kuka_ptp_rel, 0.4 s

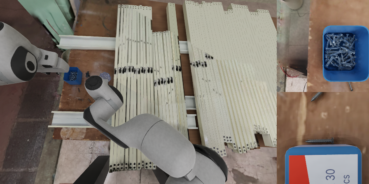R joints 28 64 17 -66 -15 127 2, 579 174 27, -4 3 -100, 100 -3 -4, 53. L joints 5 38 4 -88 -4 126 56, 697 417 169, 0 0 -100, 0 -100 0, 40. Camera 427 31 741, 27 -10 -96, -3 -100 9

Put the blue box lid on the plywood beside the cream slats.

R: PTP_REL {A1 0.08, A2 0.85, A3 -0.06, A4 0.66, A5 -0.05, A6 -0.02, A7 0.31}
R: GRIP(78.0)
L: GRIP(41.9)
